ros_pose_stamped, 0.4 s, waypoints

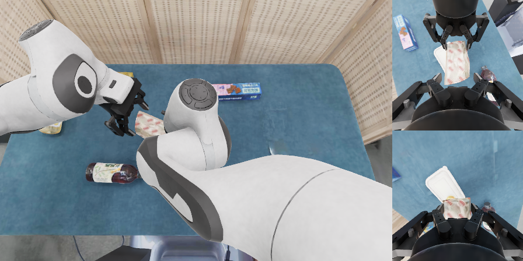R 491 100 133, 6 25 -97, -97 23 0, 69. L 513 201 180, -8 -34 -94, -97 24 0, 85. Camera 287 1 760, 35 3 -94, 12 -99 1
right_pose: {position: {x: 0.4905, y: 0.0996, z: 0.1328}, orientation: {x: -0.613, y: 0.779, z: 0.082, w: 0.102}}
right_gripper: {position: 0.0692}
left_pose: {position: {x: 0.5130, y: 0.2012, z: 0.1798}, orientation: {x: 0.608, y: -0.775, z: 0.108, w: 0.139}}
left_gripper: {position: 0.0849}

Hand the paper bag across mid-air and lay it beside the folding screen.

right_pose: {position: {x: 0.4904, y: 0.0997, z: 0.1330}, orientation: {x: -0.614, y: 0.779, z: 0.082, w: 0.102}}
right_gripper: {position: 0.0520}
left_pose: {position: {x: 0.5118, y: 0.1929, z: 0.1570}, orientation: {x: 0.609, y: -0.774, z: 0.107, w: 0.137}}
left_gripper: {position: 0.0850}
